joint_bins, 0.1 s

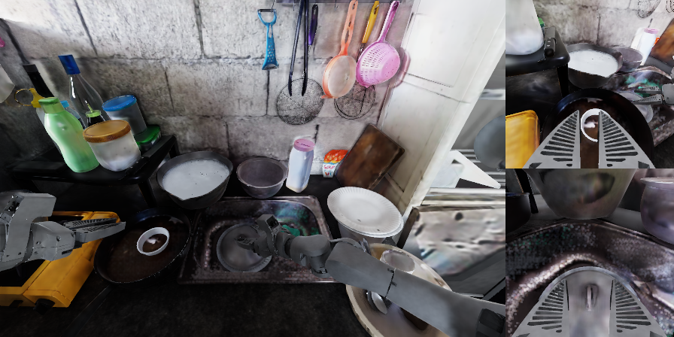R joints -34 -40 -54 -105 40 -25 -6, 541 51 -34, 60 58 -55, 70 -72 0, 76. L joints 101 42 -57 -129 -46 46 -40, 418 400 177, 72 -38 -59, -42 -91 7, 31. Base. Camera 50 26 625, 81 -1 -58, -1 -100 0

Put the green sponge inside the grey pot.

144 123 132 125 140 100 139 166 128 128 128 128 128 128 128 72 128 128 128
